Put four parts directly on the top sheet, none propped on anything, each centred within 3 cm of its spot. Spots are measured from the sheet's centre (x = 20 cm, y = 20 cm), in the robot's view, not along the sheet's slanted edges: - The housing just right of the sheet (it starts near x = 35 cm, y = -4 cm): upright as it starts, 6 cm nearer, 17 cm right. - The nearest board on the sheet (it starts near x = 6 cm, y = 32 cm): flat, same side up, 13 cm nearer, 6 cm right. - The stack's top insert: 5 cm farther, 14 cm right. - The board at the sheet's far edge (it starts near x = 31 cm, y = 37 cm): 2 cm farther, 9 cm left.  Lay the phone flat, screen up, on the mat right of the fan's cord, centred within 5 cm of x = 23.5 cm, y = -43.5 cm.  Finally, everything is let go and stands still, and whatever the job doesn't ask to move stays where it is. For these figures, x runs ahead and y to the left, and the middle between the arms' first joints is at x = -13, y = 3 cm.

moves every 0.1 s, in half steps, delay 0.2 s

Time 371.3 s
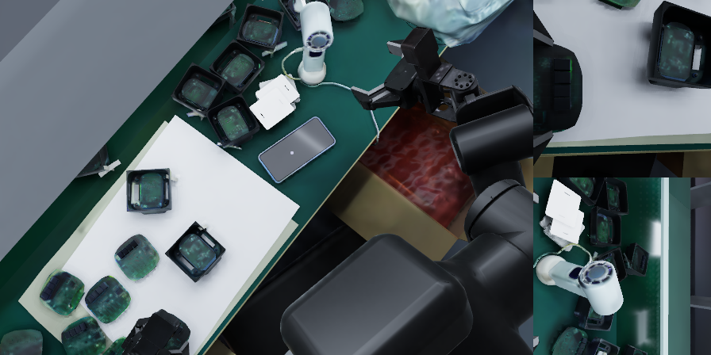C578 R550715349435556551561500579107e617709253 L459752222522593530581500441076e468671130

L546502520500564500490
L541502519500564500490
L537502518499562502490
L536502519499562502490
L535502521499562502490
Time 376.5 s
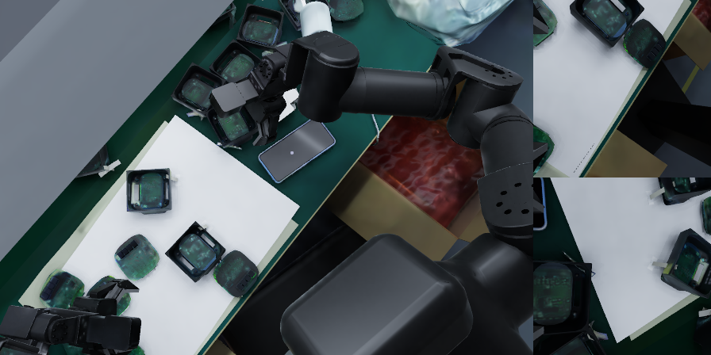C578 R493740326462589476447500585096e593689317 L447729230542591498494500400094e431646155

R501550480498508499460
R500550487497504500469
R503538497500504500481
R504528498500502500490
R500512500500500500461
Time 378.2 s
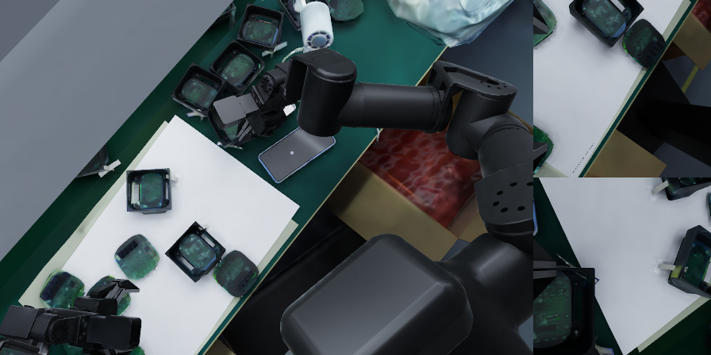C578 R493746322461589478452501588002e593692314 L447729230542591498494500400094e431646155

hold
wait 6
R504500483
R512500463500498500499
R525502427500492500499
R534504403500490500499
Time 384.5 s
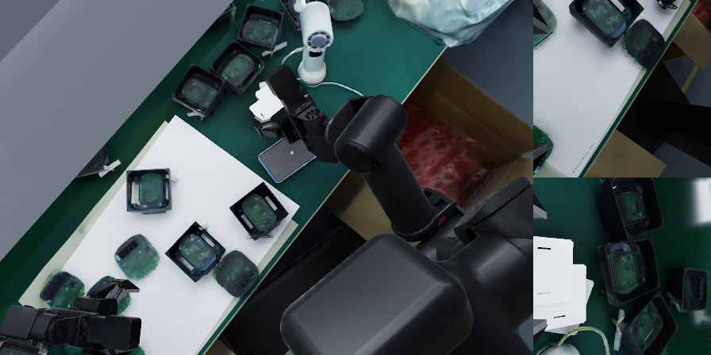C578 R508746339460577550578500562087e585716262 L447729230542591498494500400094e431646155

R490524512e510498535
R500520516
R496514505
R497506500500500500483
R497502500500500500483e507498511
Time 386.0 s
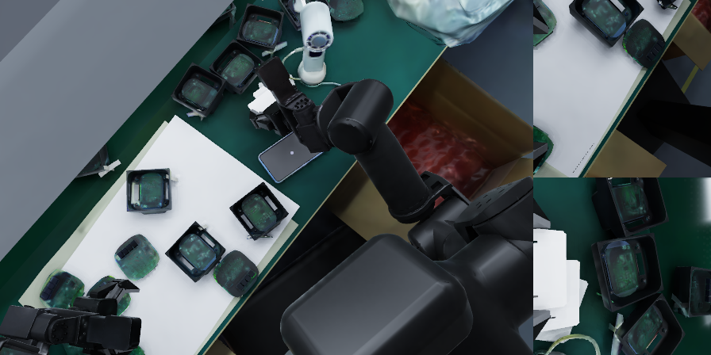C578 R505747342462579548578500562075e584715270 L447729230542591498494500400094e431646155

R497496500
R499496502
R499496502
R499496502
R499496502
hold
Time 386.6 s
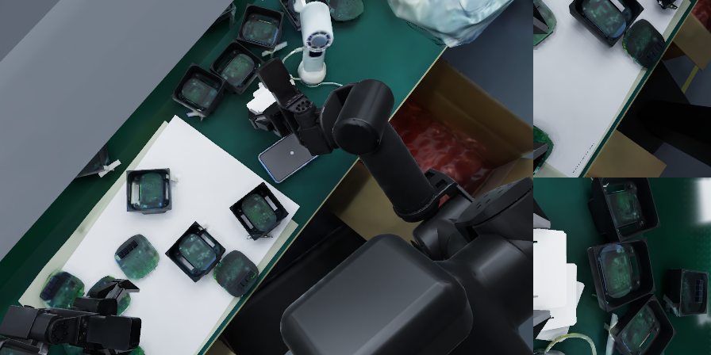C578 R505745341461578549578500562075e586715270 L447729230542591498494500400094e431646155

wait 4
R489500485
R477500471500498500500
R458502441498492499500
R445502423497490497500e485502487
R430502403497484497500e479500488
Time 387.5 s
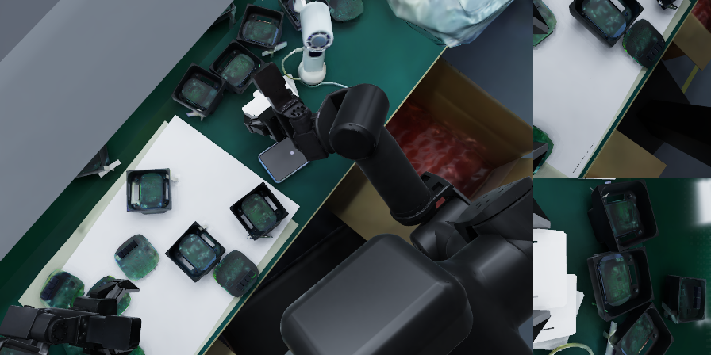C578 R503744339460577549578500563075e585715269 L447729230542591498494500400094e431646155

R429504401497482497500
R424504398497482497500
R424504398495482496500
R435522415497484497500
R447536432498488499500
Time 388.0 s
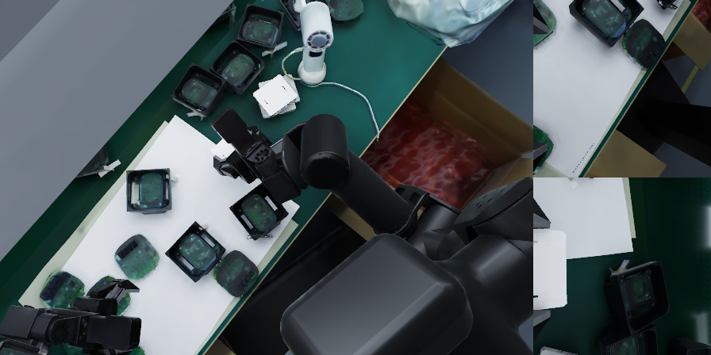C578 R485744314456580542569500572075e579715266 L447729230542591498494500400094e431646155

R473554457498492496500e513498529
R485560474497492497500e522498542
R501556498
R500540497
R501526498
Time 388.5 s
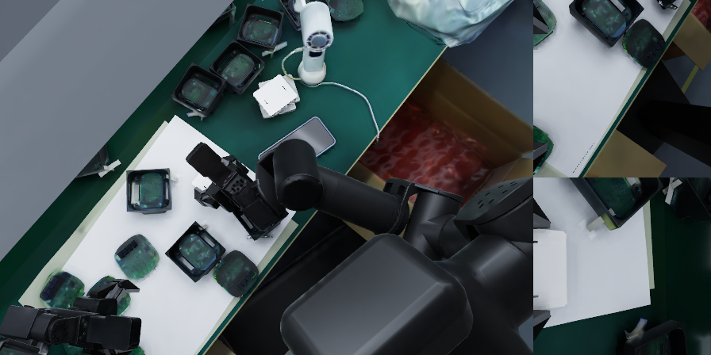C578 R475755302454581536563501578075e579715272 L447729230542591498494500400094e431646155

R503520500e513494531
R502512501500500500520e510494532
R503506505504498498520
R500502500500500500515
hold
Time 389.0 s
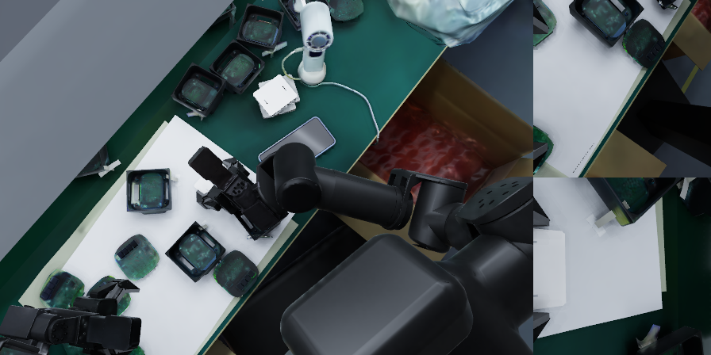C578 R476760302454581536562500578084e581714276 L447729230542591498494500400094e431646155

hold
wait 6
R500480500
R498462499
R499428502501484498500
R500406503502470494500e477482562
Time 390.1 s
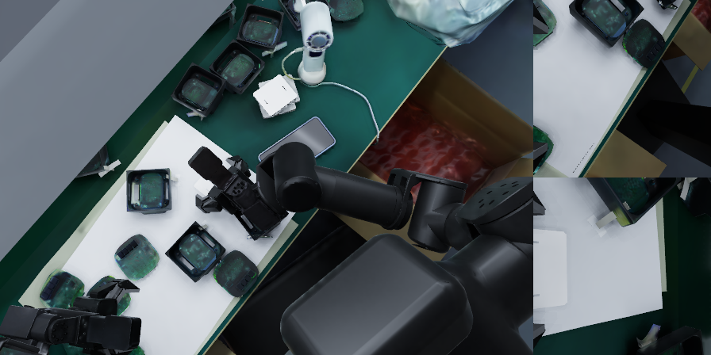C578 R476759302454581536562500578094e581714276 L447729230542591498494500400094e431646155

R516406524505462494500e488472589
R536424532505456491500
R561456543505452488500
R572478545503448490500e562434625
R584494549505446488500e587406640
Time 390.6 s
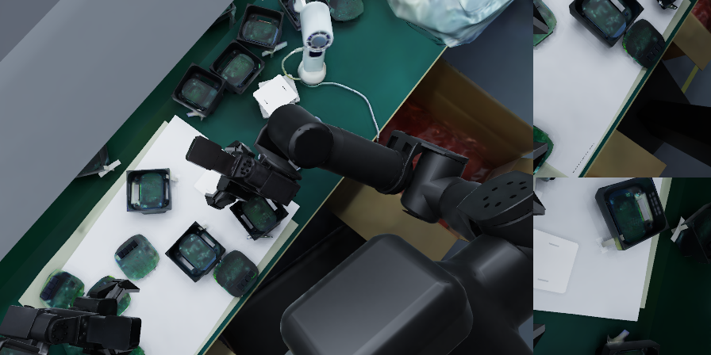C578 R482741302451585519533498594094e580708292 L447729230542591498494500400094e431646155

R584498546507442488500
R585504539506440487500
R593510538506436484500e584346599
R605526543505432481500e582354573
R611538545505432481500e575380541
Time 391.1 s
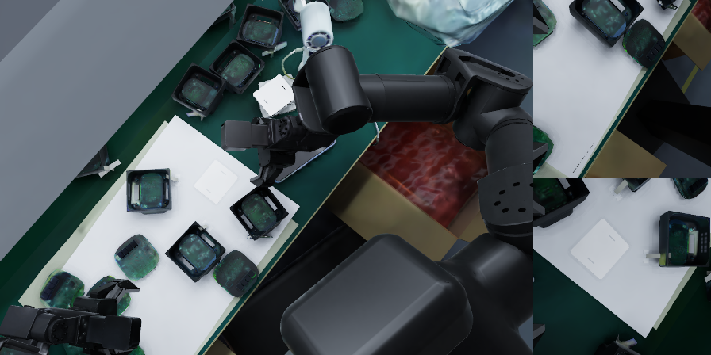C578 R497740309454589498492498600094e596689317 L447729230542591498494500400094e431646155

R600544536503444484500e561420517
R588544529502458486500e547452503
R556532520502478491500
R533520514501488496500
R515508507501494498500
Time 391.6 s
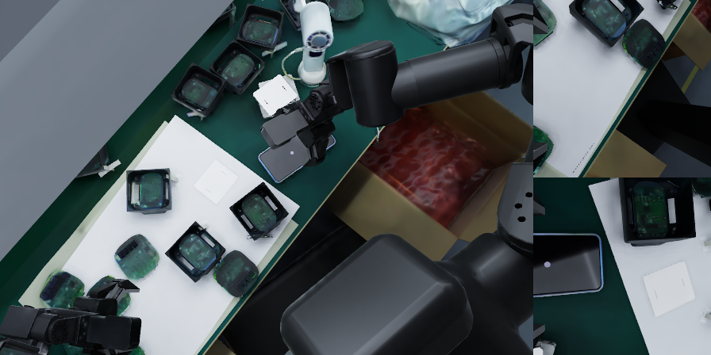C578 R519748318470593480444500583094e612665327 L447729230542591498494500400094e431646155

R508504506
hold
hold
R500522497
R497542495
R496554489
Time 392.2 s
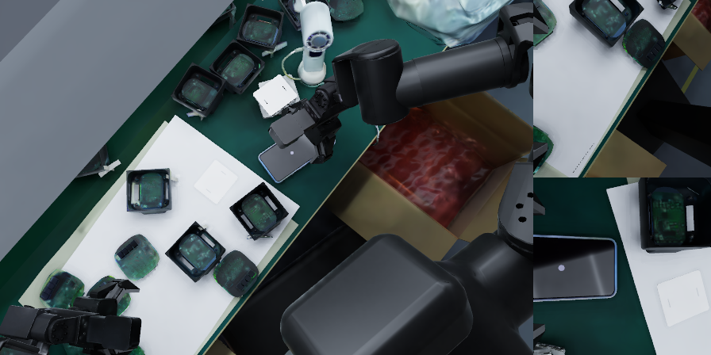C578 R522750319472594480441500581094e613664326 L447729230542591498494500400094e431646155

R495552491
R496540492
R499528494
R500514497498502499466
R501506498498502499466
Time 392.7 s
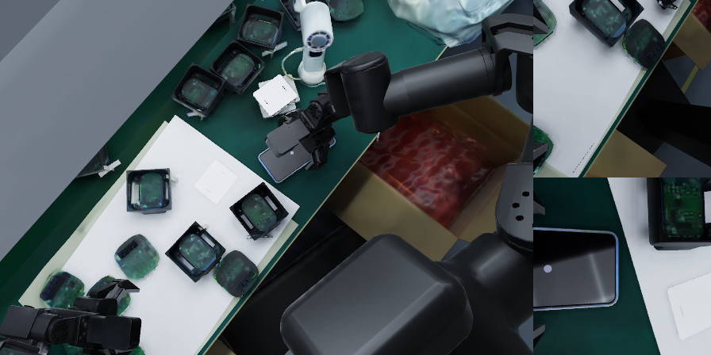C578 R521761318472594480441500581094e610669326 L447729230542591498494500400094e431646155

R500502500500500500475
R500500500500500500482
R500500500500500500482
R500500500500500500482
R502484501
R502466501
R501452506
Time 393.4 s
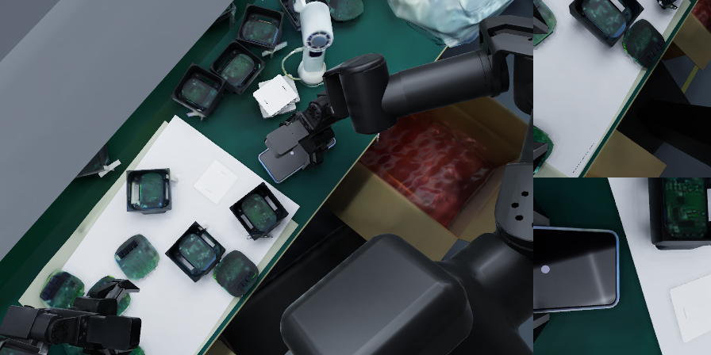C578 R521762317473594480442501581079e610669326 L447729230542591498494500400094e431646155

R502450510
R501468508
R498486506
R497496500
R497496500
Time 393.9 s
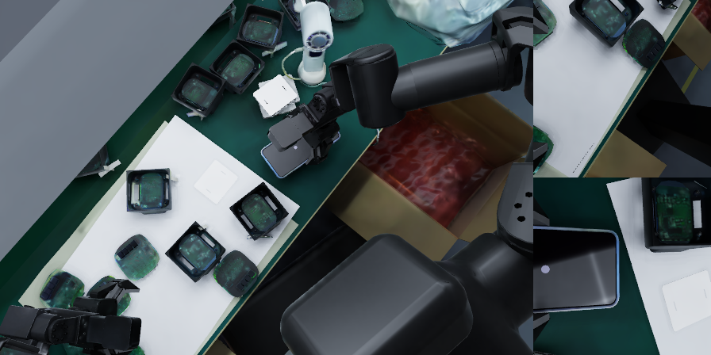C578 R522754319473594480442501581079e612665326 L447729230542591498494500400094e431646155

R497496500
R497496500
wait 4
R517500511
R533500520500498500490
R566502542501496498490
R589504556501494498490
R607506571501494498490
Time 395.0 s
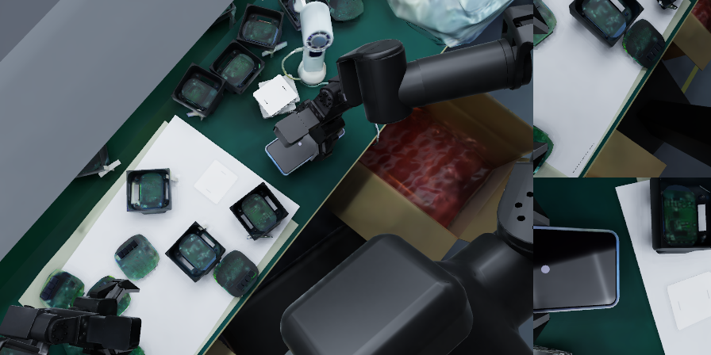C578 R526753321472594479440500580079e616663325 L447729230542591498494500400094e431646155

R612504572501494498490
R617506579503494497490
R614508579500492497490
R606508588500492497490
R598506598501494498490
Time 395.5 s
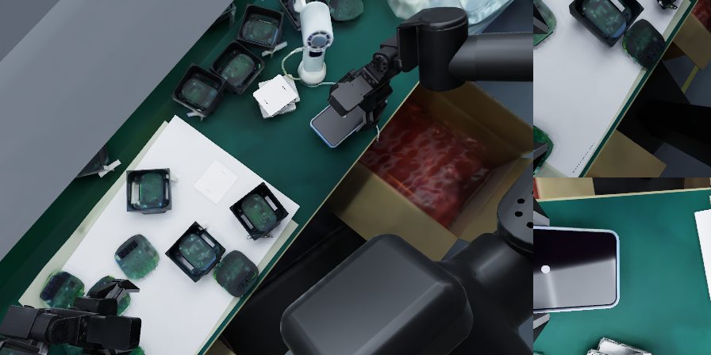C578 R551752338473594477434499575079e630655319 L447729230542591498494500400094e431646155

R590506601501494498490
R585508604503494497490
R562518585e470540511
R547528565501498498490e465546510
R527540527
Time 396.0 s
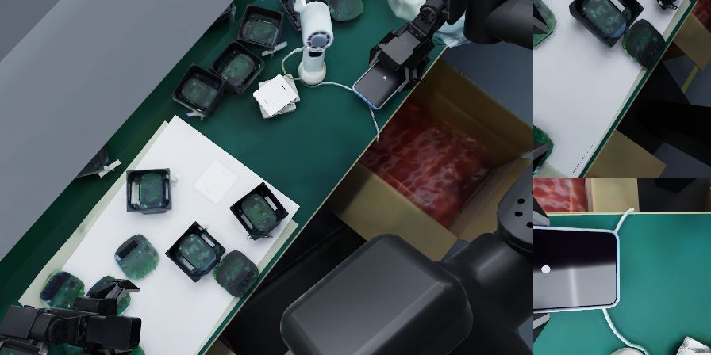C578 R573753361476594475428500569079e630655320 L447729230542591498494500400094e431646155

R517540514
R505528504
R506522499
R504514498500500500516
R505508497498500499516
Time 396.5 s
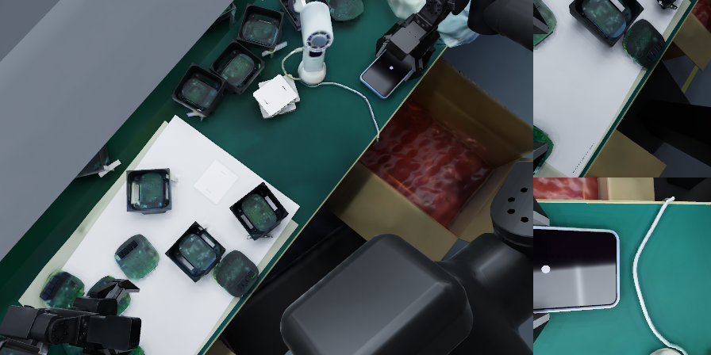C578 R577760368476594475427500569079e623663321 L447729230542591498494500400094e431646155

R504506498500500497514
R504504498
R503504497
R504504498
R504504498
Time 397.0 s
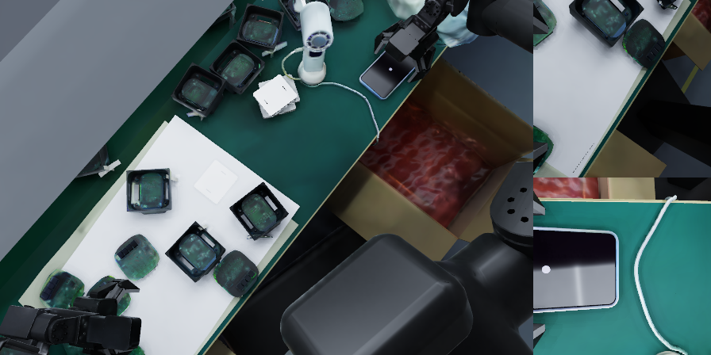C578 R577761368476594475427500569094e623663321 L447729230542591498494500400094e431646155

R503502500
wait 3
R503486500
R501470498
R500438500
R496414499
R500402497
R503400490
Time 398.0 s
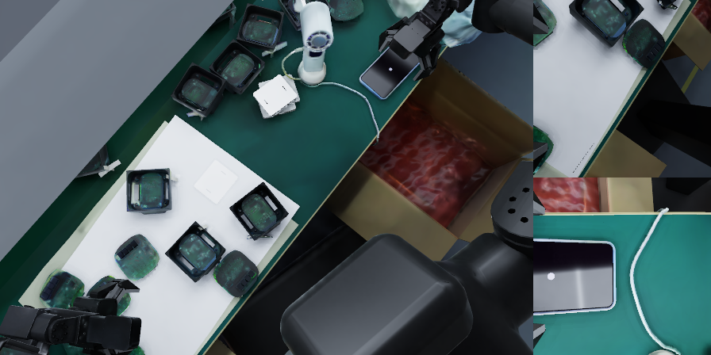C578 R579754367478594474427502569094e627659320 L447729230542591498494500400094e431646155

R506418490
R506434490
R502456491
R501468496
R497484497
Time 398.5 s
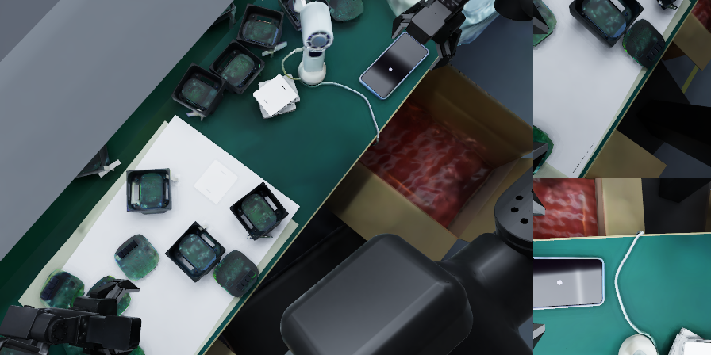C578 R581736364478594475427501569094e636648316 L447729230542591498494500400094e431646155

R497492500
R497496500
R497496500
R496496502
R497498500
hold
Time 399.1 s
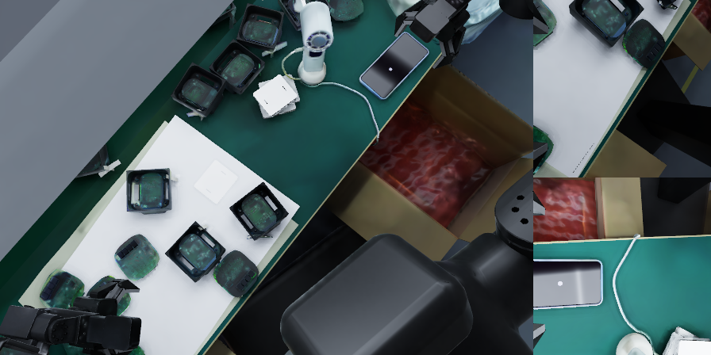C578 R581732363477594475427501569094e638646314 L447729230542591498494500400094e431646155

hold
hold
hold
hold
hold
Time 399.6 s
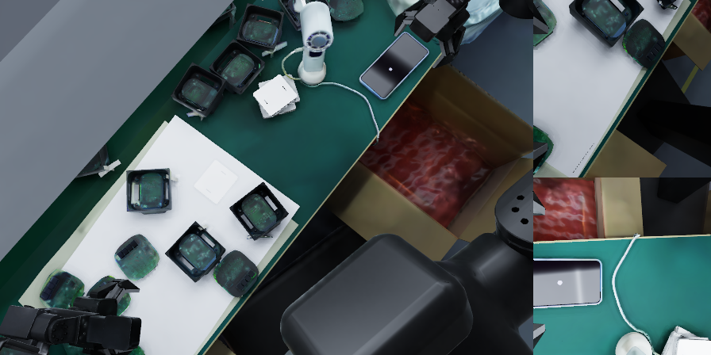C578 R581732363477594475427500569094e638646314 L447729230542591498494500400094e431646155

hold
hold
hold
hold
hold
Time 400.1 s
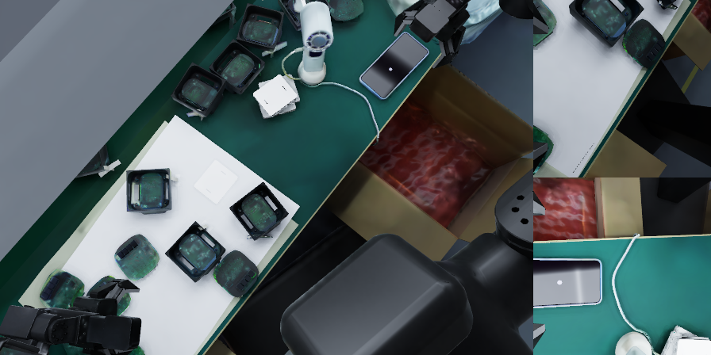C578 R581732363477594475427500569094e638646314 L447729230542591498494500400094e431646155

hold
hold
hold
hold
hold
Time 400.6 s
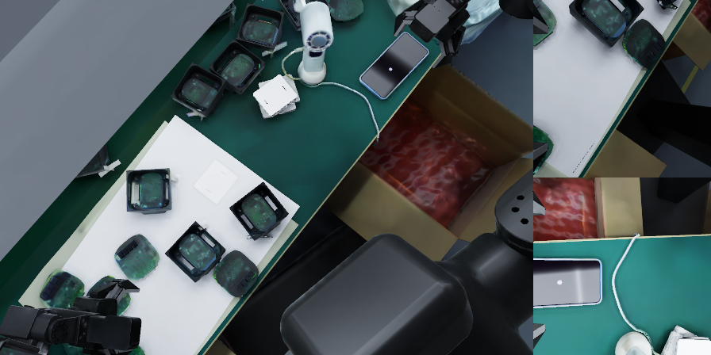C578 R581732363477594475427500569094e638646314 L447729230542591498494500400094e431646155

done
